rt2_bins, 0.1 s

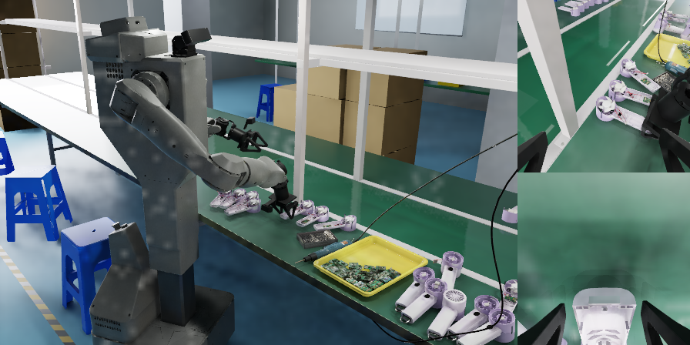R 452 157 31, 13 24 -96, -88 48 0, 59. L 298 283 270, 94 0 -35, 1 -100 3, 89. Camera 973 -1587 879, -33 88 -34, 94 35 0

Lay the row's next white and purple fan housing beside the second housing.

0 128 128 135 128 128 128 82 128 128 128 128 128 128 3
